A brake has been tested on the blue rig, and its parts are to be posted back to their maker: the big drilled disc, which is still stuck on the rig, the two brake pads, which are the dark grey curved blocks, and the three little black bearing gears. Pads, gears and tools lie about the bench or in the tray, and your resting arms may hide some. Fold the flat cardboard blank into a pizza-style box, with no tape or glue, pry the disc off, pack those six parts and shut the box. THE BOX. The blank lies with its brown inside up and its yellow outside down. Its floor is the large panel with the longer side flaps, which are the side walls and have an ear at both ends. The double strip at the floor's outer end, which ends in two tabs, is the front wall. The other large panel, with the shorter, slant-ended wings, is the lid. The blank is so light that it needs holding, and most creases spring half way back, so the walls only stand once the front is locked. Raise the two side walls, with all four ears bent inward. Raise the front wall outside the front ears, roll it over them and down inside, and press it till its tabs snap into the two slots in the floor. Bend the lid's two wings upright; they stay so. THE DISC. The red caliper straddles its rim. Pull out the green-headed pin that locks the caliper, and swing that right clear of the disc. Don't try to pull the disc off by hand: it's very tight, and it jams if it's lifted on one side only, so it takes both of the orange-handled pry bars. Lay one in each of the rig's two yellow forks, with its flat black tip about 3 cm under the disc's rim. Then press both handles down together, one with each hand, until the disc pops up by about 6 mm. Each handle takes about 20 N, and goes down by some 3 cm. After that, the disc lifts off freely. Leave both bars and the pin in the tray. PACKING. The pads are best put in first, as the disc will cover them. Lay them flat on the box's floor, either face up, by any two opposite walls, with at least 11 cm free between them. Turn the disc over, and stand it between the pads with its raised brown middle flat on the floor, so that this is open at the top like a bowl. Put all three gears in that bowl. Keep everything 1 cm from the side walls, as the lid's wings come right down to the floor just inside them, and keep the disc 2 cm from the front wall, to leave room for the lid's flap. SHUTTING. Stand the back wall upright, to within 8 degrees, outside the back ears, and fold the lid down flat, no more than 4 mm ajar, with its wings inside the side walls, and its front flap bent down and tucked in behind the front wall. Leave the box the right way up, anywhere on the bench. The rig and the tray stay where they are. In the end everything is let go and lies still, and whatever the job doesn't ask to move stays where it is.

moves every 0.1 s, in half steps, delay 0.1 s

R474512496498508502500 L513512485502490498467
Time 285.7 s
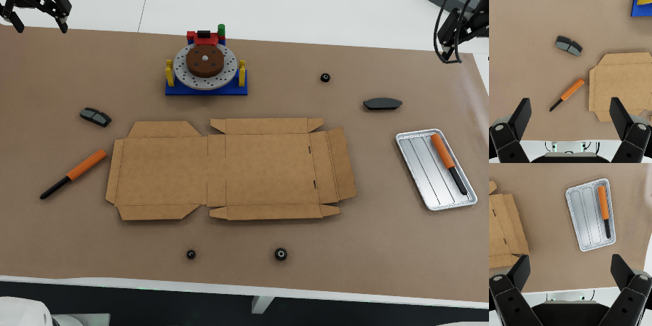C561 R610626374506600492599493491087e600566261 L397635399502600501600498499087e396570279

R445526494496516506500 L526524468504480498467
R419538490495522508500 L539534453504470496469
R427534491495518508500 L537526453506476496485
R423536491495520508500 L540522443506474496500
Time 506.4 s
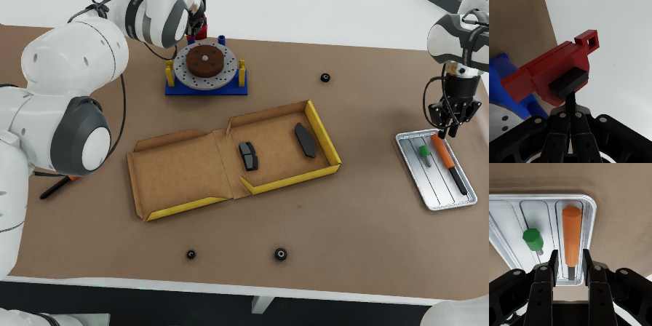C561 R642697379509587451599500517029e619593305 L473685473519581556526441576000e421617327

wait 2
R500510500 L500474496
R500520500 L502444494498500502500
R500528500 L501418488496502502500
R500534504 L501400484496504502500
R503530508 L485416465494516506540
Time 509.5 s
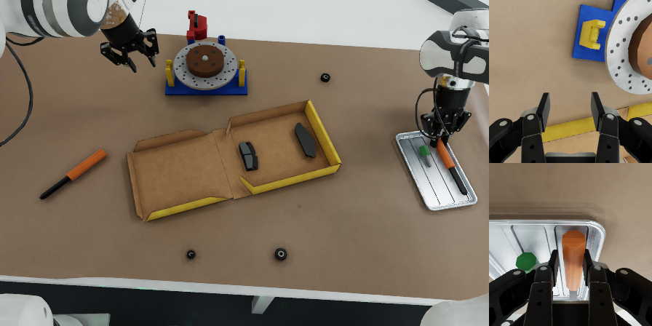C561 R642707379508587451599501517029e620596307 L437676415519598509596480517049e399578297

R504506504 L472492450496530502500
R506504504 L468492446496532502500
R506502504 L464492440496536504500
R506502504 L471492454498532502500
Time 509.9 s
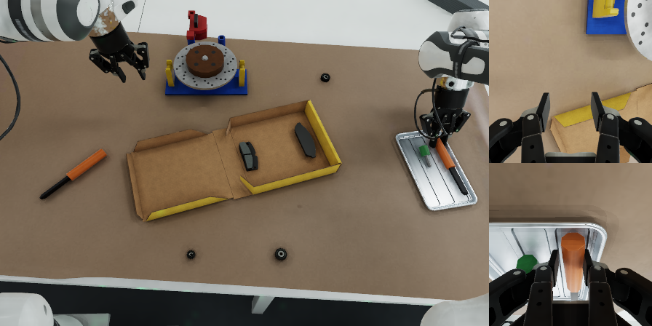C561 R641708379508587451599500517029e620596307 L431677406515599502599485501049e398576292

R506502504 L464492448498534504500
R506502504 L460492443496538506500
R506502504 L467492454498532506500
R506502504 L460492451499534508500
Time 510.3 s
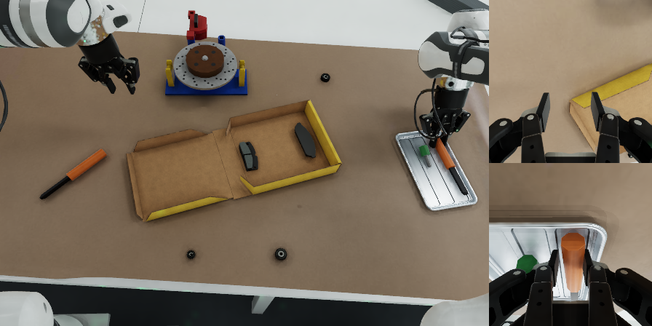C561 R641708379508587451599500517029e620596307 L426678396512599495598488484049e398573287

R506502504 L456492445499538510500
R506502504 L463492457499532510500
R506502504 L459492453499534510500
R506502504 L454492447499538510500
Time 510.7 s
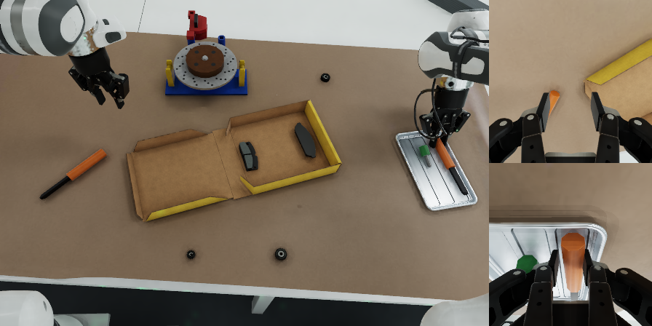C561 R641708379508587451599500517029e620596307 L420679387505599490595492469049e399571282

R506502504 L461492459501534508500
R506502504 L455494453501536510500
R506502504 L450496447499540510500
R506502504 L459494459499534508500
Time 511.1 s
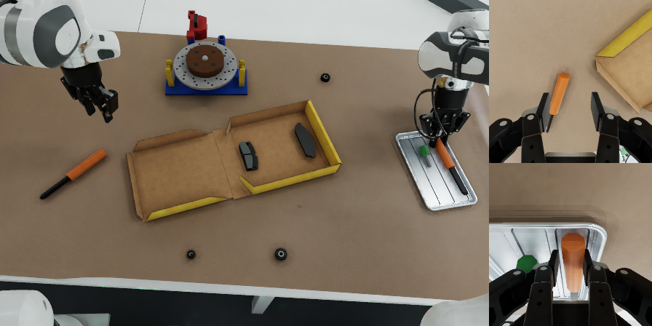C561 R641708379508587451599500517029e620596307 L414680377498599486588495453049e400570276

R506502504 L459508457499534508500
R506502504 L459520457501534508500
R506502504 L461526463501532508500
R506502504 L472536478504526506500
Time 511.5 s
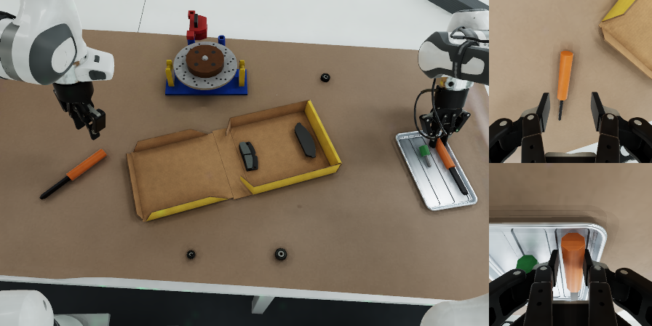C561 R641708379508587451599500517029e620596307 L408683368490598482579497439049e401568271

R506502504 L482538497506520504500
R506502504 L491538511508514501500
R506502504 L495534518508512499500
R506502504 L500528524508510497500
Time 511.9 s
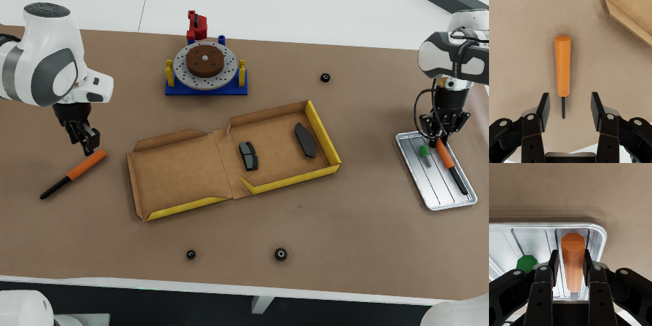C561 R641708379508587451599500517029e620596307 L404690361485597481574498433049e401568269

R506502504 L502522528508508497500
R506502504 L504520534508506497500
R506502504 L507520538508506497500
R506502504 L507522540508504495500
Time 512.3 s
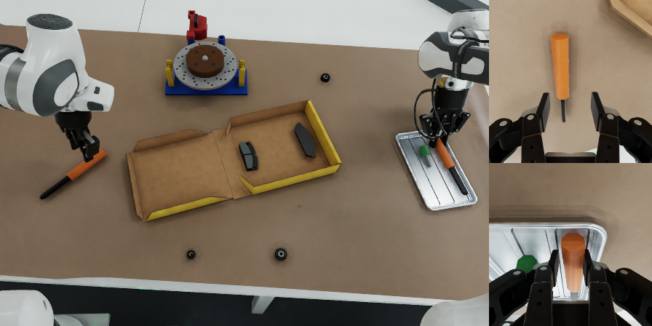C561 R641708379508587451599500517029e620596307 L403693360484597482573499431049e401568269

R506502504 L509524539508504495500
R506502504 L509524539508504495500
R506502504 L509518541508504495500
R506502504 L509512541506502498500
